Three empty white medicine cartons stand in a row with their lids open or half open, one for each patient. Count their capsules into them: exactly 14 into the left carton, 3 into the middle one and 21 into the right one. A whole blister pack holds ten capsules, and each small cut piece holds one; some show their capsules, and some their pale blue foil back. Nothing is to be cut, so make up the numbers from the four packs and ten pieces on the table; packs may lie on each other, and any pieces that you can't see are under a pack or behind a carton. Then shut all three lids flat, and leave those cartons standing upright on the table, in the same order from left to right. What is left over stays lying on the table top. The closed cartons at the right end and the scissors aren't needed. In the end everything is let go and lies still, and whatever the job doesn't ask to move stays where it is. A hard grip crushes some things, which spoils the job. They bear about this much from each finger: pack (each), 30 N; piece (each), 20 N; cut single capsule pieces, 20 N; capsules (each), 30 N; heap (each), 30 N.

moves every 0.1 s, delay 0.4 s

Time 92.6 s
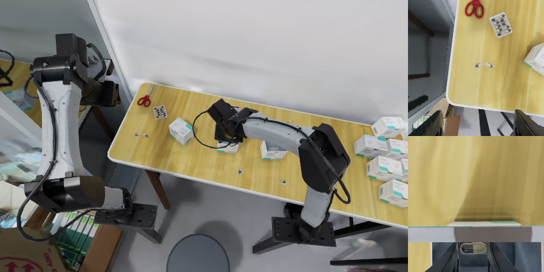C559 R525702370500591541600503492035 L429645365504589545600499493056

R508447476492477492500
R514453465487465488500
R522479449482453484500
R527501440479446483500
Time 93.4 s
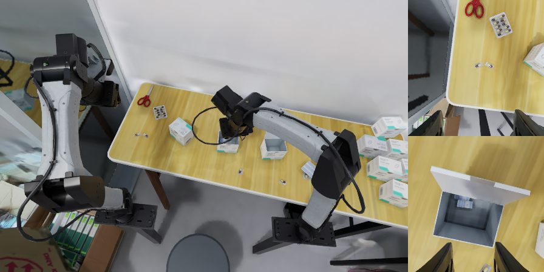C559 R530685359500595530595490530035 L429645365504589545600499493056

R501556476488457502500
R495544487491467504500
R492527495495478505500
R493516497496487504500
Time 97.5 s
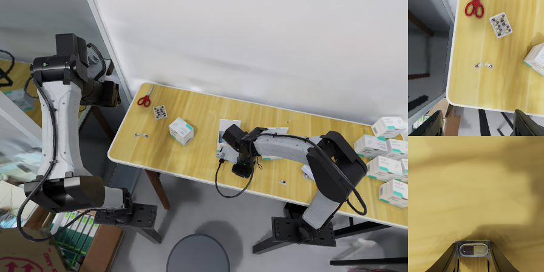C559 R539718337500600501540499592025 L429645365504589545600499493056

R499497501
R499492501501501500500
R499476502503509500500
R499460503505517500500
R496438510510530502500
R493421514515540504500
R489413523517546505500
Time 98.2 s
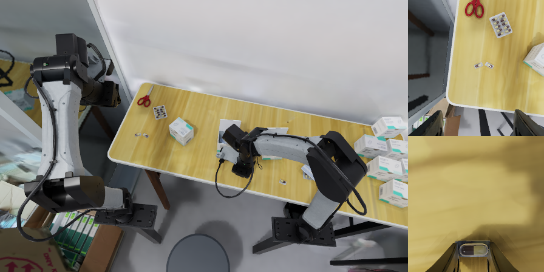C559 R539718337500600501542499591025 L429645365504589545600499493056

R490415528516550505500
R488433541515552506500
R486451549514553507500
R487488549512551508500
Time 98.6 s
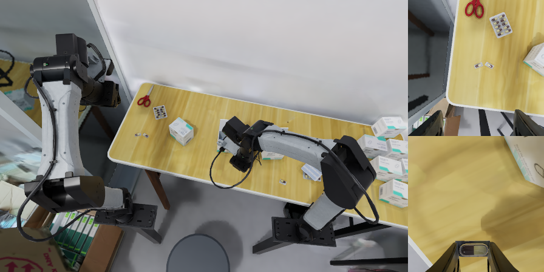C559 R535701342497599512569493573025 L429645365504589545600499493056

R488512548512549509500
R494519535512539509500
R495515530513531508500
R498503520511520506500
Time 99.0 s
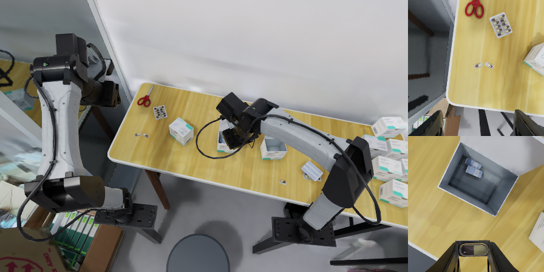C559 R528685356498596527595494531025 L429645365504589545600499493056

R499494515509512504500
R500490511507507502500
R502491508505504500500
R503491506504503499500
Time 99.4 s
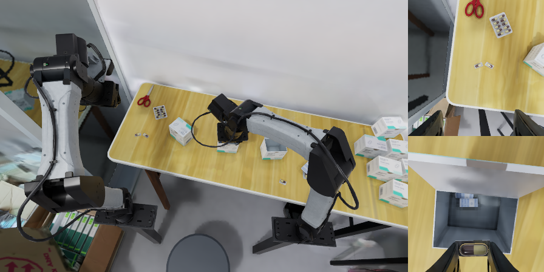C559 R526694363502594533600498499025 L429645365504589545600499493056

R504491506504502499500
R503492505504501499500
R502492504
R501492503
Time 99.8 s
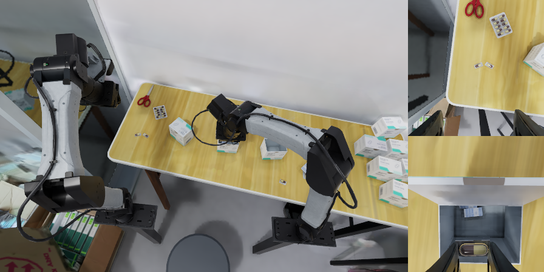C559 R525694364501594535600501494025 L429645365504589545600499493056

R499493502
R499493501
R499494501
R498494501
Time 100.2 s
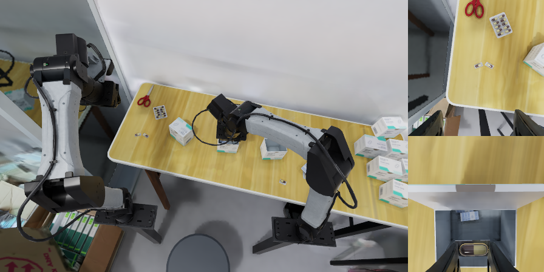C559 R526694365503593537600499493025 L429645365504589545600499493056

R498494501
R498494501
R499495500
R499497500
hold
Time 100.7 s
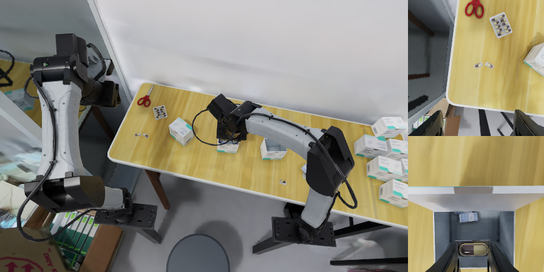C559 R526693366503593538600499493025 L429645365504589545600499493056

hold
R500502499
R500502499
R500502499
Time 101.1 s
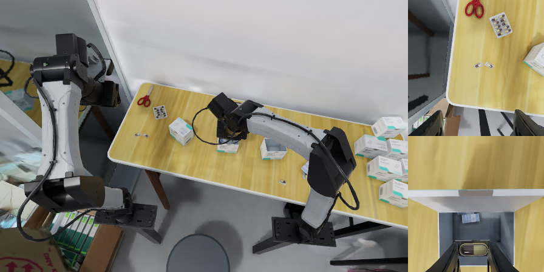C559 R526692366502592539600500493025 L429645365504589545600499493056

R500502499
R500502499
R500502499
R500502499
R501506501
R502510502
R502519505
R502528507
R503537506
R502543505
R500542504497499499500
R499538503
R498530502
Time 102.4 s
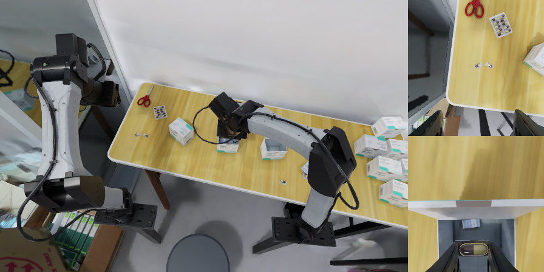C559 R527694368502591540600502492025 L429645365504589545600499493056

R499524500
R499520498
R501519497
R501518496497499498500
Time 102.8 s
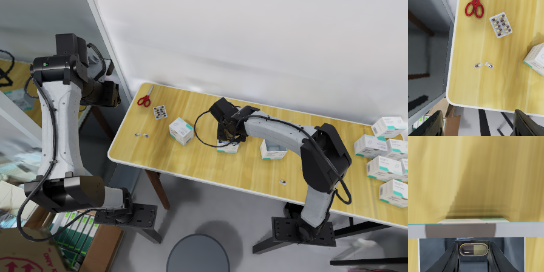C559 R527702369502592540600501492025 L429645365504589545600499493056

R502519496497499498500
R502514495497499498514
R503510494497499498510
R502496492497499498505
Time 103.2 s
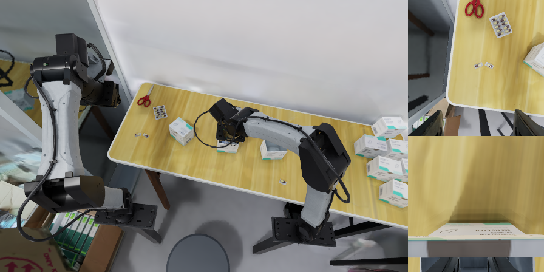C559 R526703370501591541600503492025 L429645365504589545600499493056

R502483491497500498500
R502470490497500498500
R499459491
R499461491497500501500
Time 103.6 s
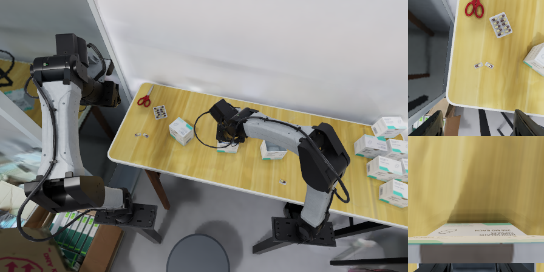C559 R527703370501592540600502492036 L429645365504589545600499493056

R500466490496500501500
R501477493494500501540
R502485496492500500540
R503492503491500500540
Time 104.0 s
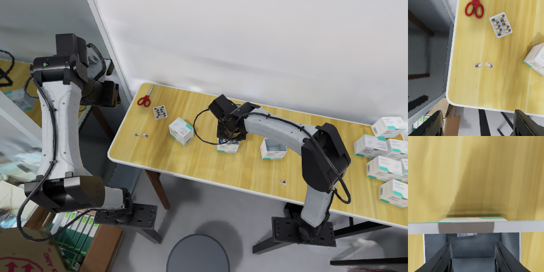C559 R527696369503592538600500492036 L429645365504589545600499493056

R503499509489500500523
R505509514487500499514
R504514514486499498500
R503512509488498498500
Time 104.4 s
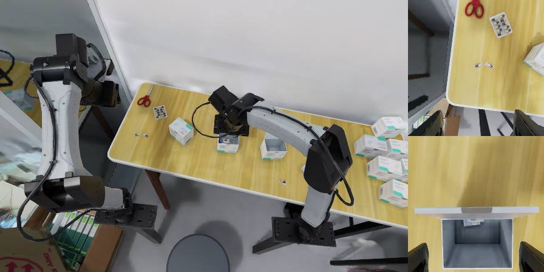C559 R526687369501594535600502493083 L429645365504589545600499493056

R501509504490497499500
R501506497492497499500
R500505495494498499500
R500506495496498499500
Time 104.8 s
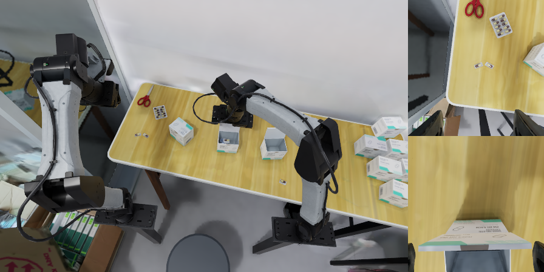C559 R527689377501596527599502490097 L429645365504589545600499493056

R500506496496499499500
R499506497497499499500
R499506497497499499500
R499505498
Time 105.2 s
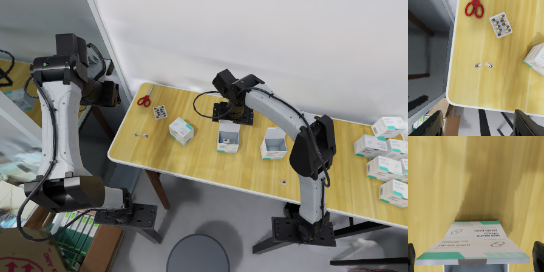C559 R528689377501597523600501491097 L429645365504589545600499493056

R500503499
hold
hold
hold
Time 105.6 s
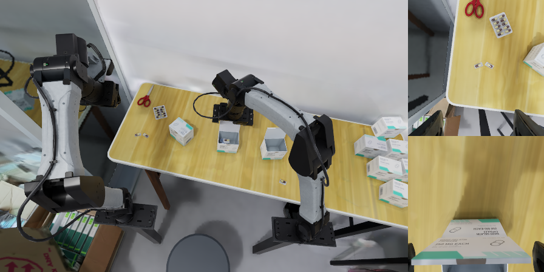C559 R528690376501598521600500492097 L429645365504589545600499493056

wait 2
R500501500
R500501499
R500501499500500500477
R501502499500500500477
R501501499500500500486
R501502499500500500494
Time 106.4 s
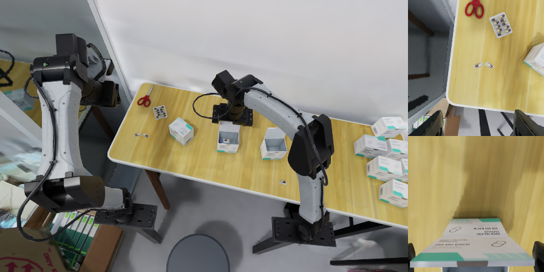C559 R528690376501598521600501492097 L429645365504589545600499493056

R501501499500500500495
R501501499500500500495
R499500501506500500504
R498498504512501500500
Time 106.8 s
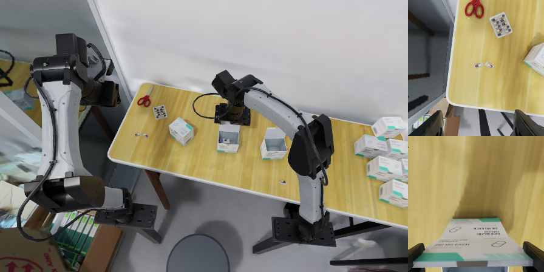C559 R528690376501598521600501492079 L429645365504589545600499493056

R498497502521502500500
R497495499528502499500
R497495496532503499500
R496494497534504499500
R497494500536505499500
R498494500536505500500
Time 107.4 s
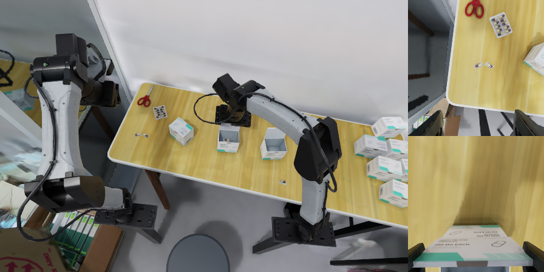C559 R528690375501593536600502493079 L429645365504589545600499493056

R498494499537505500500
R498494498536504500500
R498496496535504500500
R499497494533503500500
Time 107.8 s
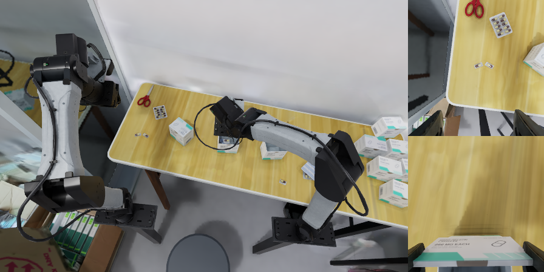C559 R527690371503577564600501494079 L429645365504589545600499493056

R499499494526502499500
R500501495519501499500
R500502499511501499500
R501502500506501499500
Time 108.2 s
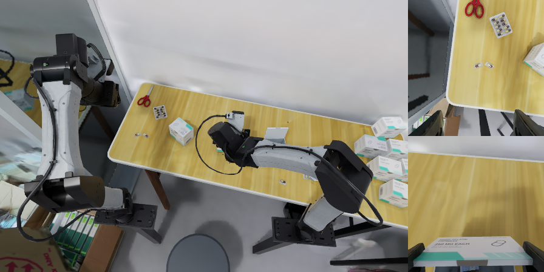C559 R527691369506550586600501493079 L429645365504589545600499493056

R501501499503501499500
hold
R501487508502502499519
R502474518501502499519
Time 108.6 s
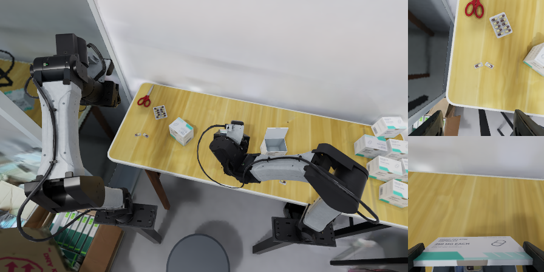C559 R527692367506538592600501494079 L429645365504589545600499493056

R502468523502502499513
R499463524502501502500
R497471515502500502500
R496478508502499502500
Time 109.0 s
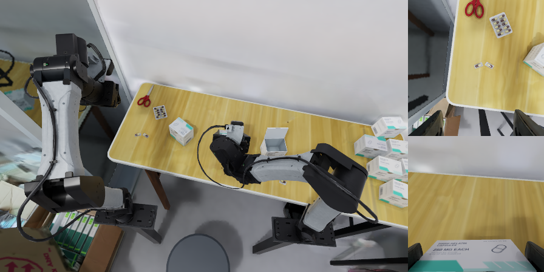C559 R527691368506538592600498494097 L429645365504589545600499493056

R496482504503499503460
R496483503503499503460
R496483503503500504477
R496482503503500505500
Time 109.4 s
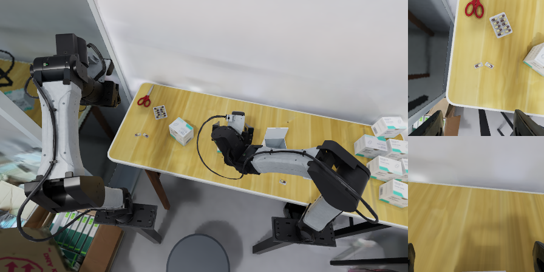C559 R529686374509538592600496492097 L429645365504589545600499493056

R496483503503500505500
R497486503503500504500
R498496500
R499505498
